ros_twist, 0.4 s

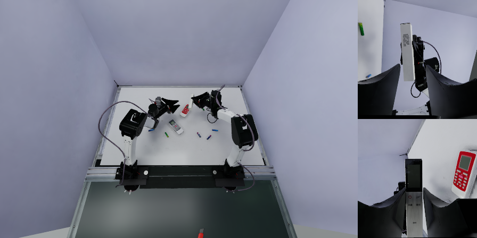R 479 -100 163, 76 56 -33, -20 -29 -94, 27. L 442 19 164, 66 -75 6, 10 17 98, 44. Camera -171 21 957, 52 -1 -85, -1 -100 1

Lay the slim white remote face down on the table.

right_twist: {linear: {x: 0.001, y: 0.037, z: -0.007}, angular: {x: 0.11, y: -0.03, z: 0.04}}
right_gripper: {position: 0.000}
left_twist: {linear: {x: 0.000, y: 0.000, z: 0.000}, angular: {x: 0.00, y: 0.00, z: 0.00}}
left_gripper: {position: 0.044}
